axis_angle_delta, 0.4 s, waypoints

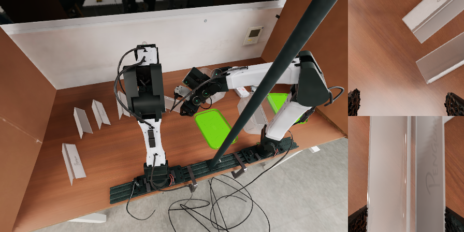R 260 61 134, 30 37 -88, 76 -65 -1, 61. L 373 213 151, 9 13 -99, 77 -63 -1, 76. Camera -168 234 667, 59 -16 -79, -26 -96 0

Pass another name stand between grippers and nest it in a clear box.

right position: -6.1 -14.8 0.1; rotation: 0.04 -0.05 -1.00 20.0; gripper: 5.6
left position: -4.7 15.8 -3.0; rotation: -0.19 0.27 -0.94 12.0; gripper: 7.6
